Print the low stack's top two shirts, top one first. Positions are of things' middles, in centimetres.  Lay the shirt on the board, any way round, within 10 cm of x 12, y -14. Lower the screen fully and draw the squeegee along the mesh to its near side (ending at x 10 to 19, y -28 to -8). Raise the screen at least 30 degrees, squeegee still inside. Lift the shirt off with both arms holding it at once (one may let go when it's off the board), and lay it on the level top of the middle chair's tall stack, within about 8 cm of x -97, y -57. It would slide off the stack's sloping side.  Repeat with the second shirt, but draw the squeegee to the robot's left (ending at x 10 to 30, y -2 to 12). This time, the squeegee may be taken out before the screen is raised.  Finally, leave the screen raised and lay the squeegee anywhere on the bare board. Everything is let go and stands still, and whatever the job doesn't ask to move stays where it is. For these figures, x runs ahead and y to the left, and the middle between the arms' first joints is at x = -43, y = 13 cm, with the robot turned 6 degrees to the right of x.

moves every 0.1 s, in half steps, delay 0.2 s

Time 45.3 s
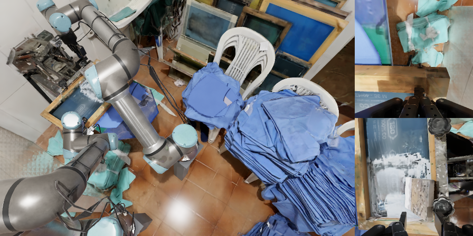C565 R364728452517598488420521556047 L365757353464591522447500415000

L499494502
L499496502
L499496502
L499496502
hold
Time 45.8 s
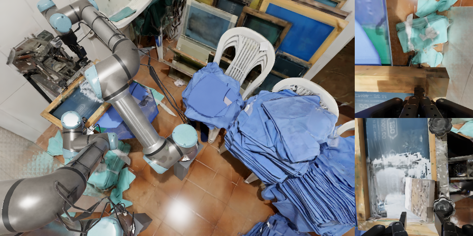C565 R365728452517598487420521556047 L365756353464591522447500415000

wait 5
R490510492501500498500 L513492492
R480522483499502496500 L526482483501500503500
R462544467496506492500 L545482471510500514500
R450568452493508489500 L561486461517500526500
R453580451493508489500 L572496454525500540500
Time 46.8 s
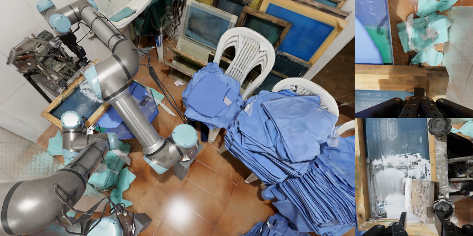C565 R363729451517598488421521557047 L366755352464590523447500415000

R459584451492508491500 L577506451533500548500
R475586460494506494500 L567532457531500546500
R492586468495504496500 L554554463527500540500
R507568473 L531584474519500527500
R517548474 L514604483511500516500
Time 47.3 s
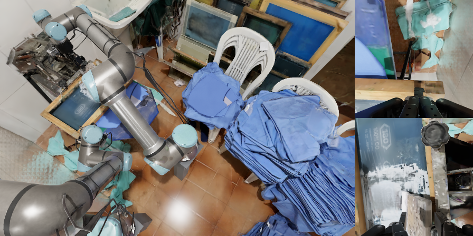C565 R357740444521596484424526559047 L377756346446577534447500415000

R526520473498500499492 L496596494507500511500
R530494472500500500492 L482584505
R541492465499500497485 L470560513
R547494460497500497485 L459542522
R500500500500500500500 L500500500
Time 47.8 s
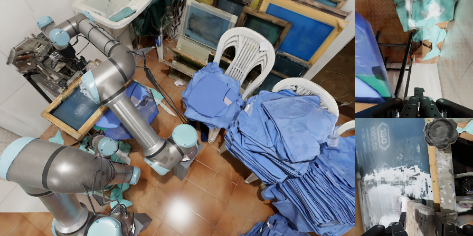C565 R359742441520597485424525560041 L377769345440571538447501415000

R500500500500500500504 L500500500
R485494514500500500507 L508496494
R479484527500500500508 L506498496
R470490532500500500508 L503500497
R477492526
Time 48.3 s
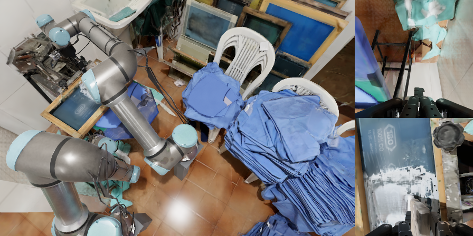C565 R361739440520597485424525560037 L376771346440570538447501415000

R484500518
R492504510
R496506505
R499506502
R500506500
